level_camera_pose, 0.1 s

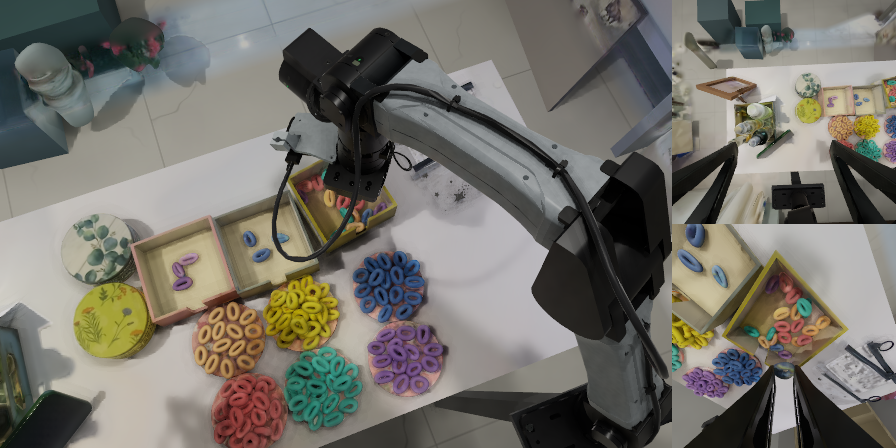R 28 659 259, 0 100 -2, 31 2 95, 21. L -377 440 -1, -16 88 45, 95 1 32, 98. Camera 759, 0 96 29, 100 0 0
R507665315500600498531502595021 L406610250484588545595501532098

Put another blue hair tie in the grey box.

R507663314500600499532501595017 L406610250484588546595501532098
